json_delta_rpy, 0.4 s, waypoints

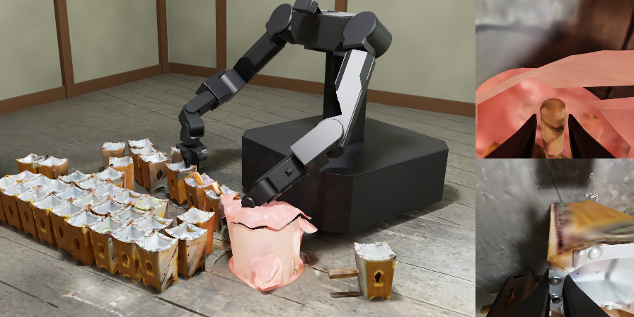R 390 -310 137, 5 -15 -99, 100 0 5, 11. L 459 198 21, 12 7 -99, -88 -46 -14, 34. Camera 1383 1485 916, -53 -78 -34, -83 56 0

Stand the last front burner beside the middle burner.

{"right": {"position": {"x": -9.1, "y": -0.4, "z": -9.4}, "rotation": {"roll": -0.5, "pitch": 1.4, "yaw": -0.1}, "grip": 0.50}, "left": {"position": {"x": 0.9, "y": 2.4, "z": -0.4}, "rotation": {"roll": 0.2, "pitch": -0.1, "yaw": 0.3}, "grip": 0.00}}
